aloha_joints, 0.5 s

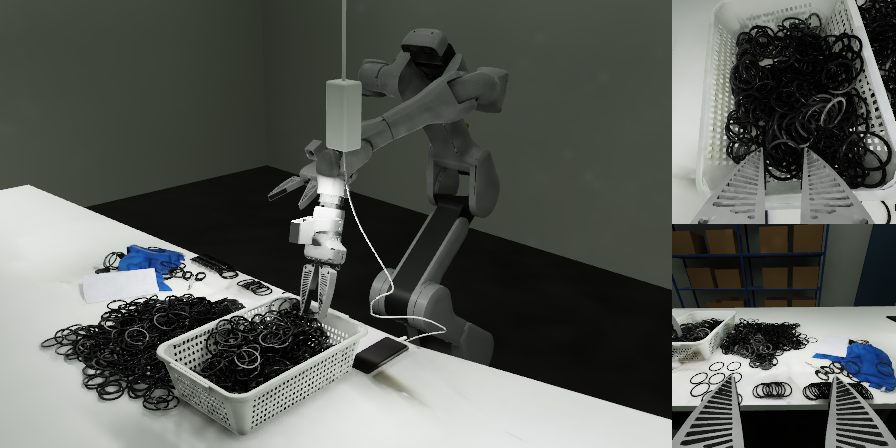R joints -128 3 8 -164 6 -18 5, 335 -260 217, 92 0 -38, -1 -100 -2, 119. L joints -53 22 129 -66 -148 40 39, 681 179 133, 36 11 -93, -10 -98 -16, 49. Camera 1743 1194 879, -70 -62 -34, -66 75 0
[-0.931, 0.382, 2.251, -1.146, -2.576, 0.696, 0.681, 0.41, -2.238, 0.055, 0.138, -2.855, 0.109, -0.310, 0.089, 0.99]

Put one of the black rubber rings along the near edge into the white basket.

[-1.031, 0.399, 2.214, -1.272, -2.751, 0.706, 0.839, 0.53, -2.238, 0.055, 0.138, -2.855, 0.109, -0.310, 0.089, 0.99]
